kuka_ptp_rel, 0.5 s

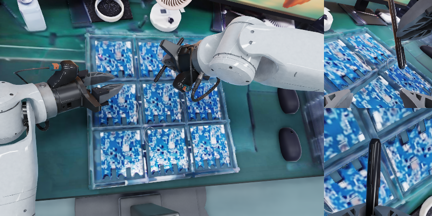R joints 1 -56 -10 -109 -11 14 58, 438 16 158, 35 27 -90, 37 84 40, 9. L joints 98 -64 -105 -107 -18 46 -70, 384 159 148, 41 -85 -33, -72 -52 46, 39. Camera 137 183 722, 29 -23 -93, -7 -97 22

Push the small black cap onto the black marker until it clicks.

R: PTP_REL {A1 0.16, A2 19.70, A3 0.61, A4 -4.66, A5 3.08, A6 -27.63, A7 7.86}
R: GRIP(0.0)
L: PTP_REL {A1 3.30, A2 6.75, A3 -4.19, A4 0.66, A5 -6.99, A6 -1.06, A7 -0.93}
L: GRIP(40.1)
